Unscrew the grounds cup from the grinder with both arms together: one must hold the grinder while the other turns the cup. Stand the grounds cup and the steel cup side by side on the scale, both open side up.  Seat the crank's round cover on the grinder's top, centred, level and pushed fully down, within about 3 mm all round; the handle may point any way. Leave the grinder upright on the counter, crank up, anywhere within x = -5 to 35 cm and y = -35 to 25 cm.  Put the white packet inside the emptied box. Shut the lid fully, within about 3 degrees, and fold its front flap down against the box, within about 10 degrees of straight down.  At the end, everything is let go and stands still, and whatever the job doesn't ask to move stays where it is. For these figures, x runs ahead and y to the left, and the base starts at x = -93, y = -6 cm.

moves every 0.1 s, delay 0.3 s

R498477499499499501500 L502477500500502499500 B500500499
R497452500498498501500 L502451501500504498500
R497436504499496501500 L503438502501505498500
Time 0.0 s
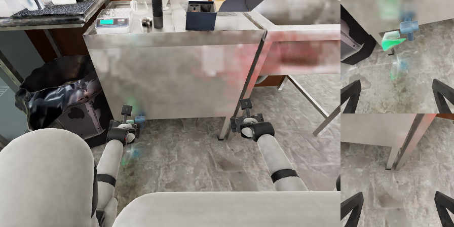C546 R583657389515565575597478500089e572607272 L442662386488568572598521497089e449607270

R498438503498496502500 L500438502501504498500
R499441501498497502500 L503441501501505498500
R499440501498497501500 L503439502501505498500
R497440502498496502500 L503438502501505498500
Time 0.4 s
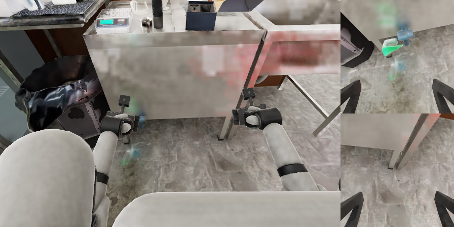C546 R581636389511569572598480504089e576604274 L443640386495569573598517490089e444605269

R498438502499496502500 L503437503501505498500
R497438501499497501500 L504438502501505498500
R496438501498496501500 L503438502501505498500
R496438502498496502500 L504437501501505498500
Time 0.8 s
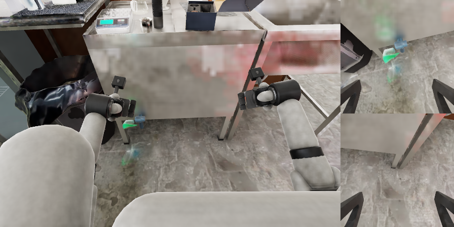C546 R580616389507572569598483508089e581598280 L445620386502569572598514484089e439601273

R499436502499497501500 L504437501501505498500
R501436501499498500500 L505436502501505498500
R506439500498497500500 L504436501502505498500
R506458500498500499500 L503457500501503499500
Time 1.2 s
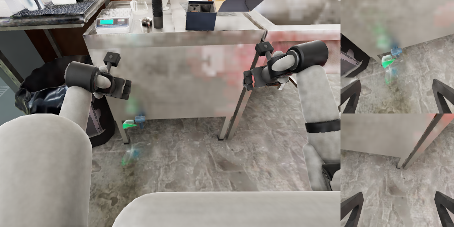C546 R576593389499574567598487515089e587586288 L446597385509569571597510478089e435593280

R503456500499498500500 L502454500501503499500
R498473497497500501500 L502470499e491463497
R501460499499498500500 L502458500500503499500e488457501
R499468499498501500500 L497467501
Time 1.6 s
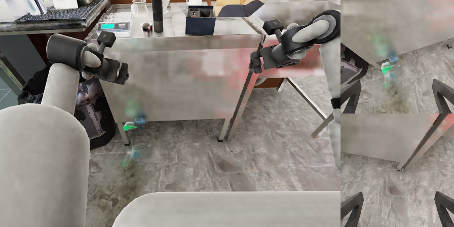C545 R581575386496576565598489519089e596568289 L452578383517568571595507471089e434579282

R501457500499498500500 L499454501501502500500
R501469499498499500500 L501466500
R502479499499502499500 L500479500
R501469499499499500500 L501467499501502499500
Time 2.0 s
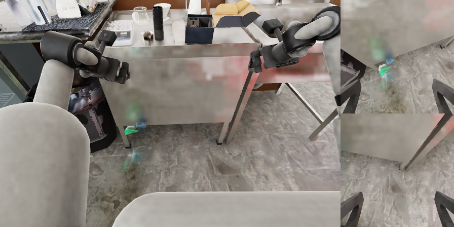C546 R579579386492577563597491523089e598571290 L452582382518569570595505470089e433582280

R497474497497500501500 L501472498e491463495
R502456501499499500500 L501456501501503499500e488453499
R500470498498502500500 L496469501e493458495
R502456500499499500500 L502457500500502500500e496455499
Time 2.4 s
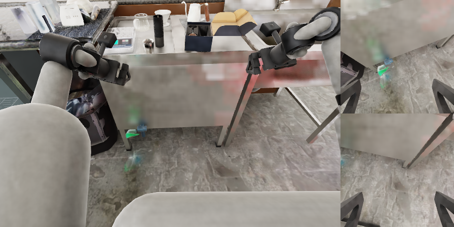C546 R573577387491579561597492525089e593567291 L448580383523567570594503466089e424578281

R499469497497502500500 L504467500e497461495
R501456500499499500500 L501456501501502500500e496456498
R499469498498502499500 L500468500e497461494
R501457499498499500500 L501457500501503499500
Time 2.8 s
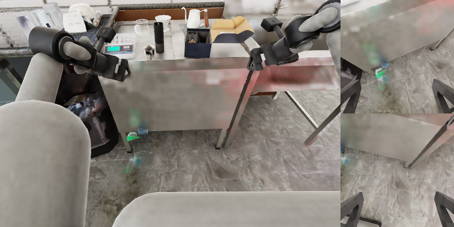C546 R578572390488580559596494528089e602560296 L455574386526568569593502464089e427571283

R499468497498502500500 L502468500e496460494
R502456499499500500500 L505461499500505499500
R500469498498502500500 L503471498500504500500
R499456499499499500500 L504462498500505500500
